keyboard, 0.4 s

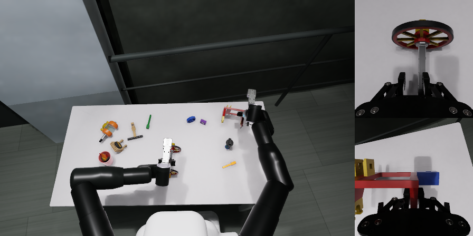R 380 1156 615, 12 88 45, 98 -2 -21, 12. L -53 1192 364, 5 85 53, 99 0 -10, 24. Camera 1277, 0 89 46, 100 0 0

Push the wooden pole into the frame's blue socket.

R> a18 r15 w3 k1 q8 l3 x12 L> a43 f6 w29 i6 q7 z4
